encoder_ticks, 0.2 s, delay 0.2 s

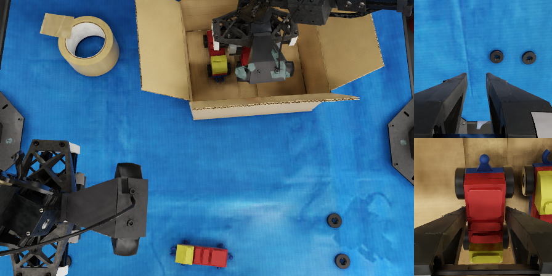R joints -25 22 6 0 62 -120, 183 -80 55, 1 0 -100, -9 100 0, 31. L joints -24 -8 14 -1 84 -24, -134 184 211, -1 1 -100, -100 0 1, 11. Camera -135 11 681, 21 -2 -98, 1 -100 2
1766,2294,2118,2042,2755,686,31,1772,1960,2206,2041,3001,1770,11

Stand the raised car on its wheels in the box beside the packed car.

1769,2304,2124,2048,2752,672,20,1772,1960,2206,2041,3001,1770,10
